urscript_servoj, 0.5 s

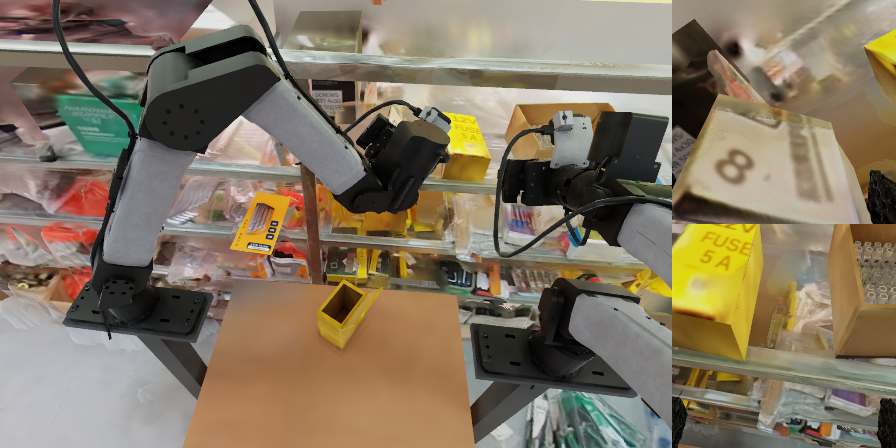R joints -3 38 17 -12 -12 -7, 265 -294 430, 83 15 -54, 17 -99 0, 93. L joints -65 124 69 34 -65 14, 344 -74 430, 99 1 -16, -8 -84 -54, 93. Camera -245 -33 851, 65 8 -76, 13 -99 0
servoj([-0.0599, 0.6577, 0.3003, -0.2174, -0.2046, -0.1268]) # right
rq_move(1) # right
servoj([-1.1392, 2.1589, 1.1968, 0.5968, -1.1316, 0.2474]) # left
rq_move(2) # left

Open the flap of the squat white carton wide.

rq_move(0) # right
servoj([-1.1421, 2.2124, 1.2149, 0.6369, -1.1034, 0.1067]) # left
rq_move(47) # left
